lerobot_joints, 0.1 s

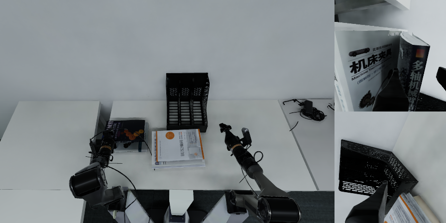R joints 0 67 -19 -35 -16 98, 314 -262 153, 85 16 -50, -41 -40 -82, 99. L joints 23 83 -17 28 -33 -106, 321 364 110, 86 10 -50, 50 3 86, 65. Camera -123 16 1021, 55 3 -83, 2 -100 -3
{"right_j1.pos": 0.5, "right_j2.pos": 67.1, "right_j3.pos": -19.4, "right_j4.pos": -34.7, "right_j5.pos": -16.4, "right_j6.pos": 98.5, "right_grip.pos": 100, "left_j1.pos": 22.7, "left_j2.pos": 82.9, "left_j3.pos": -17.1, "left_j4.pos": 28.1, "left_j5.pos": -33.5, "left_j6.pos": -106.5, "left_grip.pos": 65}

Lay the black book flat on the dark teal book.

{"right_j1.pos": -2.1, "right_j2.pos": 68.1, "right_j3.pos": -10.9, "right_j4.pos": -30.2, "right_j5.pos": -25.2, "right_j6.pos": 99.7, "right_grip.pos": 100, "left_j1.pos": 21.2, "left_j2.pos": 84.9, "left_j3.pos": -18.3, "left_j4.pos": 26.0, "left_j5.pos": -26.5, "left_j6.pos": -108.4, "left_grip.pos": 80}
